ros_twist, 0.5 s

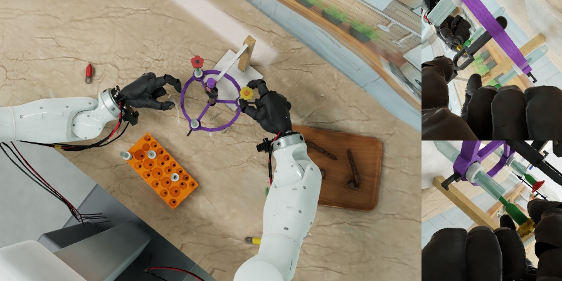R 593 -54 187, -25 95 -21, -96 -23 14, 26, tips -28 -116 187, -10 -154 199, -24 -119 109, -11 -114 98, 0 -120 88. L 484 87 162, 20 -98 1, 98 20 1, 26, tips -42 135 200, -33 162 194, -32 128 106, -16 126 95, -5 130 83. Camera 352 -123 1292, 9 6 -99, 61 -79 0

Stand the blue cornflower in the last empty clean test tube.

right_twist: {linear: {x: -0.035, y: -0.045, z: 0.070}, angular: {x: -0.17, y: 0.33, z: -0.26}}
right_gripper: {position: 0.028}
right_thumb: {thumb_x: 0.000, thumb_y: 0.000, thumb_z: 0.000}
right_index: {index_x: 0.000, index_y: 0.000, index_z: 0.000}
right_middle: {middle_x: 0.000, middle_y: 0.000, middle_z: 0.000}
right_ring: {ring_x: 0.000, ring_y: 0.000, ring_z: 0.000}
right_little: {little_x: 0.000, little_y: 0.000, little_z: 0.000}
left_twist: {linear: {x: -0.073, y: 0.072, z: -0.072}, angular: {x: -0.01, y: 0.00, z: 0.13}}
left_gripper: {position: 0.028}
left_thumb: {thumb_x: 0.000, thumb_y: 0.000, thumb_z: 0.000}
left_index: {index_x: 0.000, index_y: 0.000, index_z: 0.000}
left_middle: {middle_x: 0.000, middle_y: 0.000, middle_z: 0.000}
left_ring: {ring_x: 0.000, ring_y: 0.000, ring_z: 0.000}
left_little: {little_x: 0.000, little_y: 0.000, little_z: 0.000}
